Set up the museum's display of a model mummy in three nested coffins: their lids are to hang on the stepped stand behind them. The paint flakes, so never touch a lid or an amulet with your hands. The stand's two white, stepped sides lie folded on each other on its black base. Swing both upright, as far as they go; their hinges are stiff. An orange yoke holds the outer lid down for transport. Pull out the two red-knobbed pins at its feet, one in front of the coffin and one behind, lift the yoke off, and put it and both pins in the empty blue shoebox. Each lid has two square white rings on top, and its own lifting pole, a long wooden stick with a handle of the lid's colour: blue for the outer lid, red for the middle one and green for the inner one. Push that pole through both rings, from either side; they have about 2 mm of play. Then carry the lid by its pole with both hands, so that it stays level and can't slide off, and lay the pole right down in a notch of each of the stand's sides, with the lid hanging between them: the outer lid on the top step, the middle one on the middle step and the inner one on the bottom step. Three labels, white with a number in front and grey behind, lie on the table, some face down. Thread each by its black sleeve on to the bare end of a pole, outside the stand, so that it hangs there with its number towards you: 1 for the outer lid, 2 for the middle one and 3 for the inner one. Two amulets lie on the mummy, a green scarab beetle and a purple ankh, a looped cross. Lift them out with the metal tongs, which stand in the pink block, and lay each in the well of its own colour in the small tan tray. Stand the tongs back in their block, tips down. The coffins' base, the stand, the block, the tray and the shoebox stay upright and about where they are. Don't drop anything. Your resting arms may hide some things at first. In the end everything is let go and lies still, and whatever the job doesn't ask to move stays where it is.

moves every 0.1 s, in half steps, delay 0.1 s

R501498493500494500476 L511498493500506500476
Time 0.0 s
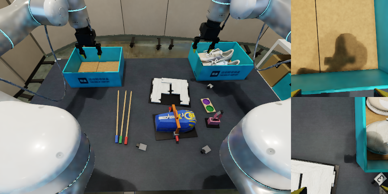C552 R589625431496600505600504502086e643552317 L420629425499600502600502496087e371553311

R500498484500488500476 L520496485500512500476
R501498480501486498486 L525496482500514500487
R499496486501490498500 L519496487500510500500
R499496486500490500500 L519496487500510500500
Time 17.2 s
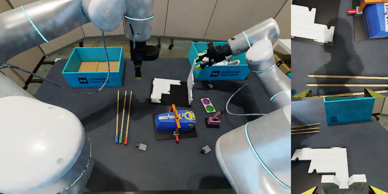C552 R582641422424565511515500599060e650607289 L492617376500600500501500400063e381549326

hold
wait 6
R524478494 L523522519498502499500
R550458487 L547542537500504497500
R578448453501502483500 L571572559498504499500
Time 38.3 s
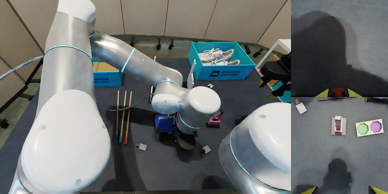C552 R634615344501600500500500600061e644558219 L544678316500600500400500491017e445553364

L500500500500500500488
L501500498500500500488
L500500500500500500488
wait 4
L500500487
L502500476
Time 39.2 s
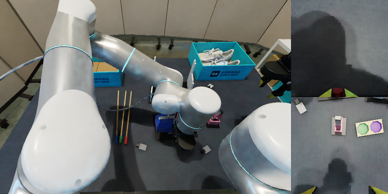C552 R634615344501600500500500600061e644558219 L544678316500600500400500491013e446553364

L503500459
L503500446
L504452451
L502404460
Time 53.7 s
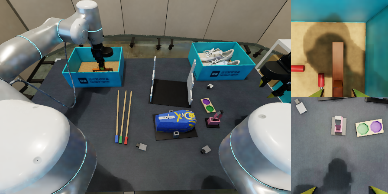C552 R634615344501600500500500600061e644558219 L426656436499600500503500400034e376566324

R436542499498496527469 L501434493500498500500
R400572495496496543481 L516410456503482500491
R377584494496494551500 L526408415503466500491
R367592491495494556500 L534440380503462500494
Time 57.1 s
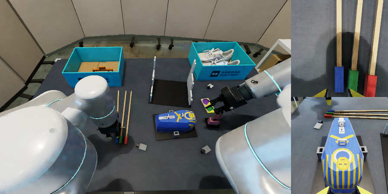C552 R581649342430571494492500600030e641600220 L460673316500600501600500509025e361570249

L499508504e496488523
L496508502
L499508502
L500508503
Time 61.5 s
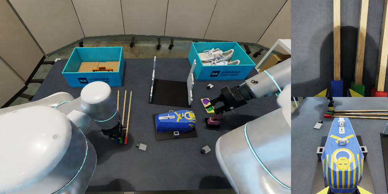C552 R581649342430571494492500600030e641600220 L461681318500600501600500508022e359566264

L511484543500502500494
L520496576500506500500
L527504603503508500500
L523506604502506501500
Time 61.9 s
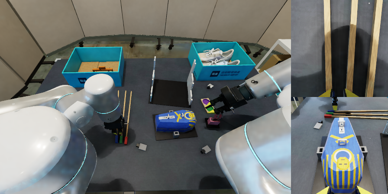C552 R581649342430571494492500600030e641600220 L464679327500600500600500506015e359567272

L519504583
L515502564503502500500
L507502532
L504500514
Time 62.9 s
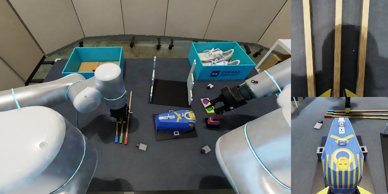C552 R581649342430571494492500600030e641600220 L467680341500600500600500504015e361573287

L500518500
L500516500
L500512500
L500508500
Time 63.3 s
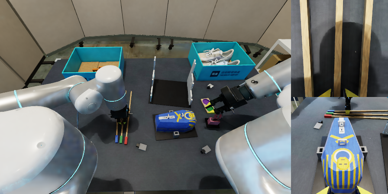C552 R581649342430571494492500600030e641600220 L467683342500600500600500504015e361575288

hold
L500502500500502500531
L500500500500502500531
L500500500500500500519
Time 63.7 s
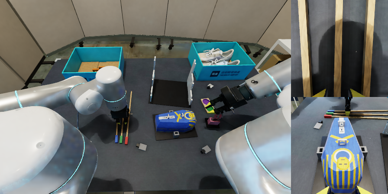C552 R581649342430571494492500600030e641600220 L467684342500600500600500503034e361575288

hold
hold
hold
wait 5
L500482500500500500478
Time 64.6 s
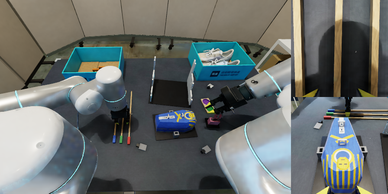C552 R581649342430571494492500600030e641600220 L467684342500600500600500503045e361575288

L500464500500500500478
L488460467500500500487
L475466433
L465482398500498500500
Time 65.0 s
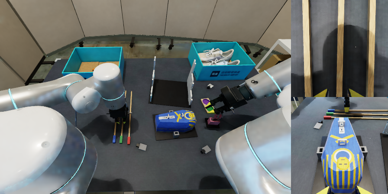C552 R581649342430571494492500600030e641600220 L465679338500600500600500503024e360570283

L462496386
L469502399497496500500
L479502422
L491500461
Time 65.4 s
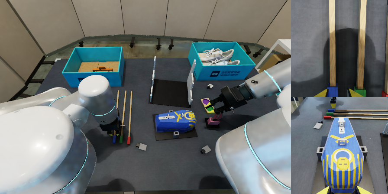C552 R581649342430571494492500600030e641600220 L459678321500600500600500504024e359562262

L497500482
hold
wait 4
L501508506
L500516510
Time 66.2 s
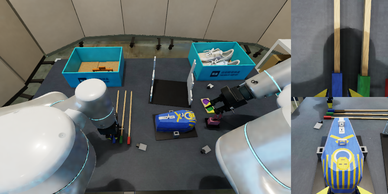C552 R581649342430571494492500600030e641600220 L458678317500600500600501505023e360561258

L500526510
L499530507
L500524503
L500518500
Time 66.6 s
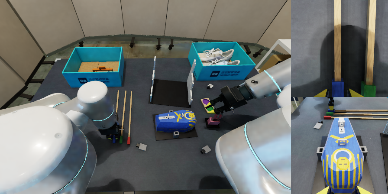C552 R581649342430571494492500600030e641600220 L457682318499600500600501505023e359564260

L500510500
L502504501e500496510
L503502503501500498477e500494510
L500502500500500500477
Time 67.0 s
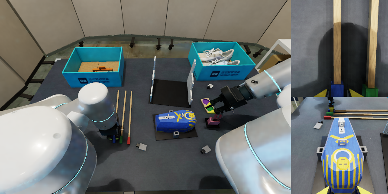C552 R581649342430571494492500600030e641600220 L458684319500600500600500505019e359565260

L498502499499500502488
L497502500499500502488
L497502500500500500488
hold
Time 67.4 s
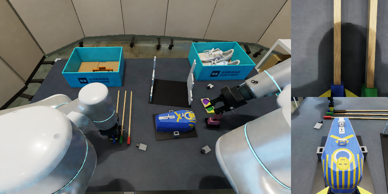C552 R581649342430571494492500600030e641600220 L458684319500600500600500505014e359564261

hold
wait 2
L496468502500502500490
L493434502500506500490
L471420513502534501490
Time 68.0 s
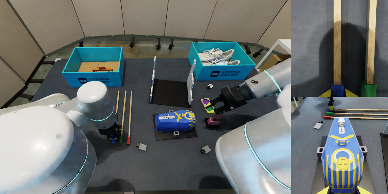C552 R581649342430571494492500600030e641600220 L457680318500600499600500504014e360560260

L455424517503558500490
L442436522503560500490
L442444520502556501490e540410442
L443446518503556503490e543420442
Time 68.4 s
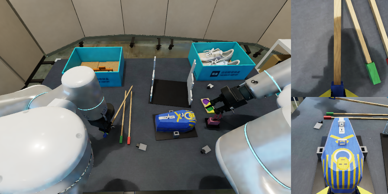C552 R581649342430571494492500600030e641600220 L449666321501600499593499462014e365542250

L443446518504556501490
L446446518503556500490
L445448519502556501490
L444454521502556501490
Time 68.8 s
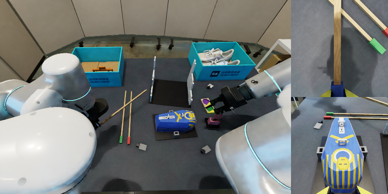C552 R581649342430571494492500600030e641600220 L438656324501600499566499425014e373530238

L442458522503556500490
L441476521504554501490
L441492521504554501490e519488474
L475524518502542501490e492498519
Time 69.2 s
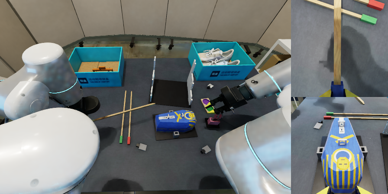C552 R581649342430571494492500600030e641600220 L428650328501600500526500403014e378527229

L503550513500526500490
L530542504498518499490
L530522501
L517506504
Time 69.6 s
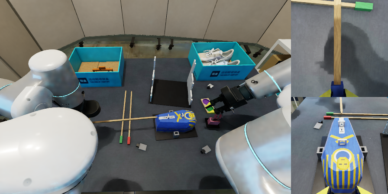C552 R581649342430571494492500600030e641600220 L428656329500600500509500400014e375529235

L510502503
L506500502
L506498502
L504498501
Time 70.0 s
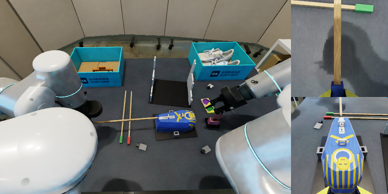C552 R581649342430571494492500600030e641600220 L429657330500600500509500400014e374529237

hold
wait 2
L512500502
L523500504
L539500503
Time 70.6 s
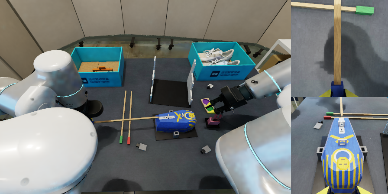C552 R581649342430571494492500600030e641600220 L431657330500600500509500400014e374529239

L547500506
L541500503
L530500501
L513500500
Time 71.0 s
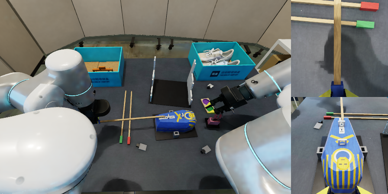C552 R581649342430571494492500600030e641600220 L439657331500600501509501400014e371529246

hold
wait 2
L501500498
L504500498
L506502499
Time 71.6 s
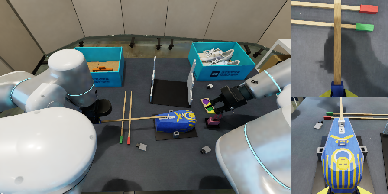C552 R581649342430571494492500600030e641600220 L440657331500600500509500400014e371529248

L506502499
L506500499
L506500499
L506500499
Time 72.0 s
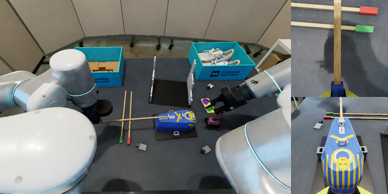C552 R581649342430571494492500600030e641600220 L441657331500600500509500400014e371529249

L506500499
L506500499
L504500501
L504500501
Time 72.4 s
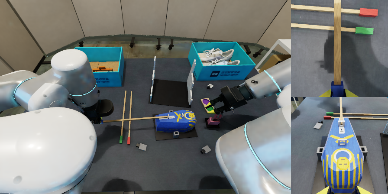C552 R581649342430571494492500600030e641600220 L442657331500600500509500400014e370529250

L506500499
L506500499
L506500499e504490511
L507500501e503488513
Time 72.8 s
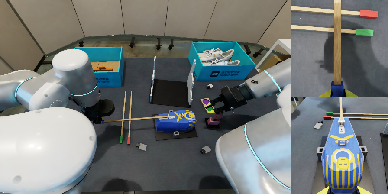C552 R581649342430571494492500600030e641600220 L443657331500600501508501400014e370529251

L504502498
L504500498
L504500498
L506500499
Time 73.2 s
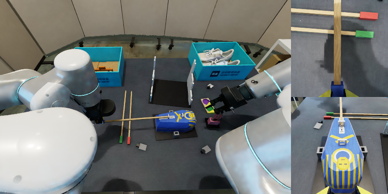C552 R581649342430571494492500600030e641600220 L444657331500600500508500400014e370528253

hold
hold
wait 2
L514500501
L529500503
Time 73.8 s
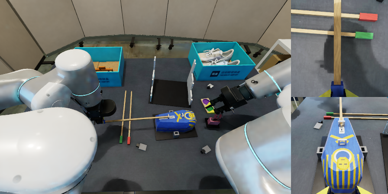C552 R581649342430571494492500600030e641600220 L445657331500600500509500400014e370528255

L547498506
L557498506
L563498505
L560500506
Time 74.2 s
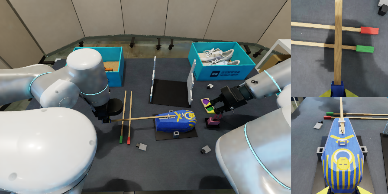C552 R581649342430571494492500600030e641600220 L453657332500600501510501401014e369529266

L546500504
L536500504
L522500502
L516500503
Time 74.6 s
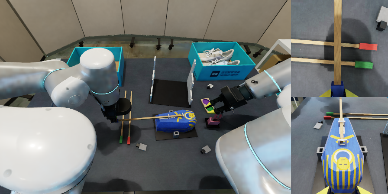C552 R581649342430571494492500600030e641600220 L462657333500600500509500400014e369529278

L507500504
hold
hold
hold
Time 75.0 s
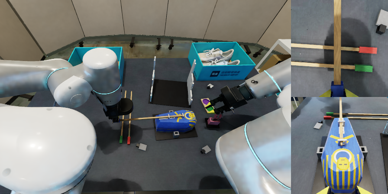C552 R581649342430571494492500600030e641600220 L463657333500600500508500400014e370530281

hold
L516500503
L533500504
R502500501501500493500 L556500505
R504502501500500487500 L567500506
R504500501502500478500 L575498510
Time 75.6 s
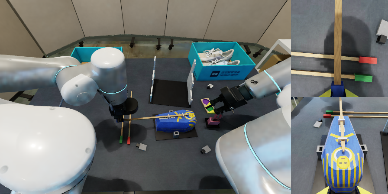C552 R581650342432573494492500600030e642599220 L471657333500600500510500401014e371531291

R504500501503500471500 L575498510
R503496500503498471500 L575500510
R502496501505496473500 L575500510
R503498503506498468500e517454514 L575500510
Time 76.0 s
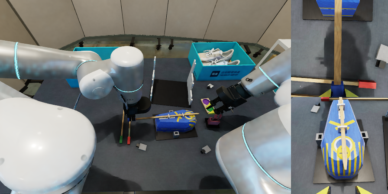C552 R583651342446584496493501600030e644593221 L485657335500600500510500400014e378534311

R502498501504498464500e519446518 L573500509e546522585
R503502497503496456500 L566500508e545522574
R504504498505496447500 L563498508
R501508498505494447500 L545498509
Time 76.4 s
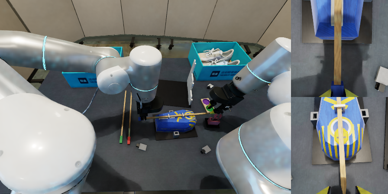C552 R587652343473596498495501600030e647583225 L498657336500600500509500400014e387537326

R497514497504492449500 L529500506
R493524496500494472500e522460552 L512500505
R487528497501492493500e508484522
R499528494
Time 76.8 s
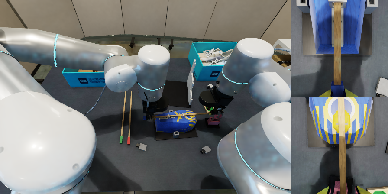C552 R587655343500600500492500600030e652574235 L504656337500600500508500400014e391539332

R501522496
R500512500
R500504500e502494504
R499500502500500500469e502492504
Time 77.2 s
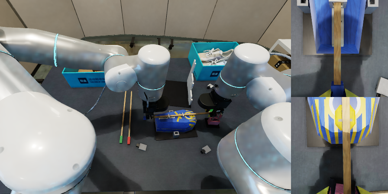C552 R587658342500600500492500600030e652575235 L503656337500600500508500400014e391538332

R500502500498500499469
R500502500500500500483
R500502500500500500493
R498500499500500500493
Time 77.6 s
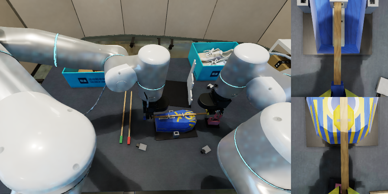C552 R587658343500600500492500600007e652574235 L503656337500600500508500400014e391538332

R498500499500500500493
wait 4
R500494500 L498498499
R500488500 L498494499
R500464500 L500468500
R500442503 L500444500
R503426505e497436500 L503426505
R503420505e494430498 L503420505
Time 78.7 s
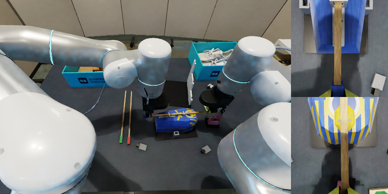C552 R586651342499600499492501600007e652569235 L503650336499600499508499400014e389537329

R506426521501502498493 L504424527
R505432538501504498493 L503430547503504497490
R506454568501506498493 L504452583503506497490
R508472587503508497493 L503470612503506497490
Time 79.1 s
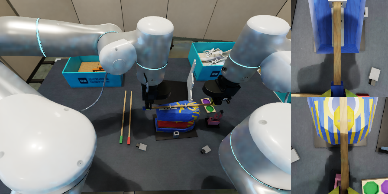C552 R586638346500600499494501600008e653559240 L503637342500600499505499400014e386535325

R507482594501508498493 L503482622501504498490
R509482596502510501493 L503484622501504498490
R507482594502510501493 L503484622500506500490
R507482594500510500493 L503484622500506500490
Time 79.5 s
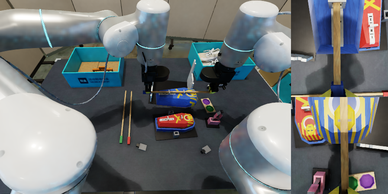C552 R587635362500600499501501600007e656556258 L503633364501600500499500400014e389535328

R507480594501510498493 L503484622503506500490e526514537
R506480596503510500493 L503484622503504500490e529516537
R507482594502510501493 L503484622500506500490
R506482596500510500493 L504484623500506500490
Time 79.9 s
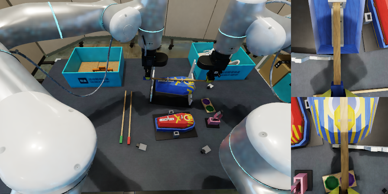C552 R587632379500600500507500600007e656555275 L504630386500600500492500400014e394537335

R507482594500510500493 L504486620501504498490
R507484594501508498493 L504488615501502498490
R513490591502506501493 L507492604
R514494590 L509496596
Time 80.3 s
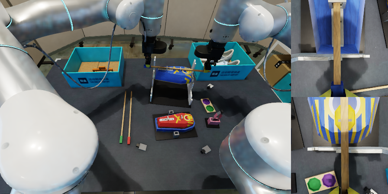C552 R588630396500600499512501599007e654553291 L505628407501600500487500401014e402538342

R517496589 L510498591
R515498588 L507500589
R515506580 L508508582
R515514572 L507514573
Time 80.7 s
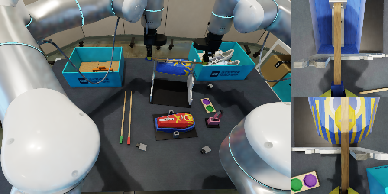C552 R590629412500600500512500599007e650554302 L507628424501600500487500401014e410540348

R511518543 L503518544
R507520519 L499520520
R503512505 L498512506
R503504503 L495506503
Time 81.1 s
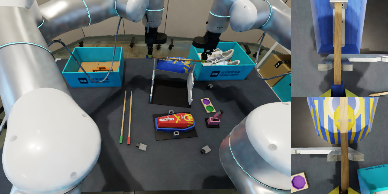C552 R591633419500600500513500599007e648556308 L508631431501600500488500401014e415542351

L496500505
L497500503
L497500503
L496500502
L496500502
L496500502
R502504504 L496506505
R502510504 L498512506
R503514503 L496516505
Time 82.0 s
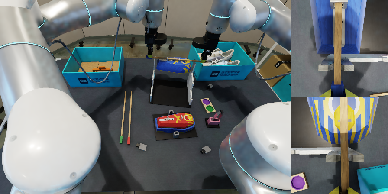C552 R591633420500600500513500599007e648556308 L508632432501600500488501401014e415542352

R502516501 L496518502
R502512501 L496516502
R500508500 L496512502
R503504500 L496508502
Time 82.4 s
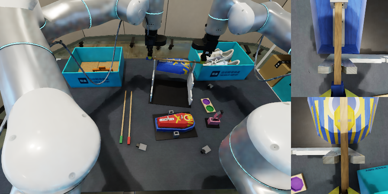C552 R591636420500600500513500599007e648557309 L508634432501600500488500401014e415543352

L496504502
R500500500500500500523 L496502502500502500518
R500500500500500500523 L496502502500502500518
R500500500500500500517 L496502502500500500514
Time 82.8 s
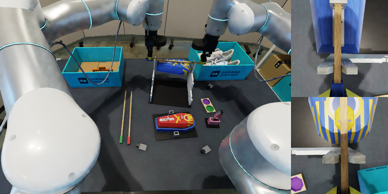C552 R591636420500600500513500599019e648558309 L508635432501600500487500401022e415543352

hold
hold
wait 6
R499466494 L499466492500496500492
R497430487500500503500 L497432485499494502492
